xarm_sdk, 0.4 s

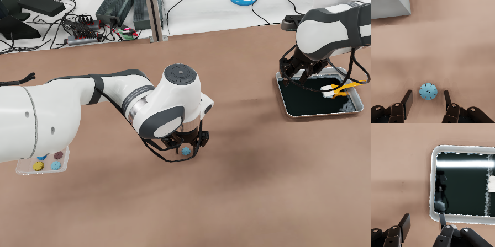R 564 -410 148, 1 2 -100, 1 -100 -2, 49. L 437 -52 21, -1 1 -100, -9 -100 -1, 50. Camera 57 -42 799, 52 -2 -85, -11 -99 -4
right.set_servo_cartesian([564.0, -409.5, 147.7, -178.7, -0.5, 0.7])
right.set_gripper_position(478)
left.set_servo_cartesian([437.2, -52.2, 21.5, -179.6, 0.4, -5.4])
left.set_gripper_position(490)

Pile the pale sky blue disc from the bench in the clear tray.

right.set_servo_cartesian([561.0, -410.8, 152.9, -178.4, -0.2, 0.9])
right.set_gripper_position(482)
left.set_servo_cartesian([439.2, -52.8, 21.4, -179.6, 0.1, -5.0])
left.set_gripper_position(486)
